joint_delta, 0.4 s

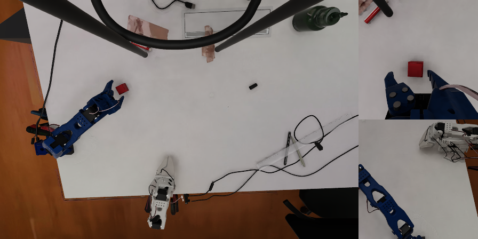R joints -39 43 -46 73 81, 242 203 65, 26 21 -94, 46 -89 -7, 55. Camera 448 292 767, 0 -25 -97, 100 0 0

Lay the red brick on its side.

R497530513473491499
